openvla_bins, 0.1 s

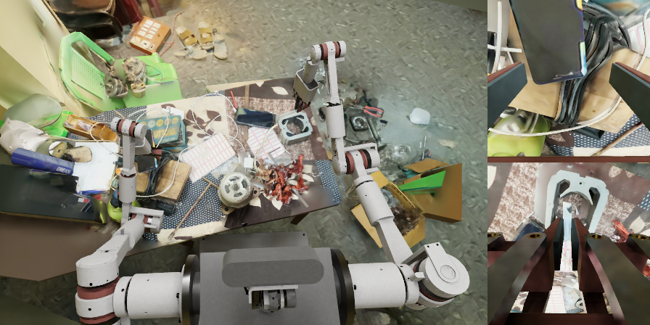R 214 -213 1188, 1 34 94, 50 81 -30, 7. L -382 -12 1210, -1 32 95, 100 -7 3, 78. Camera 1239, -1 -34 -94

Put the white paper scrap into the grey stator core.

128 131 138 128 128 128 16 128 128 128 128 128 128 255
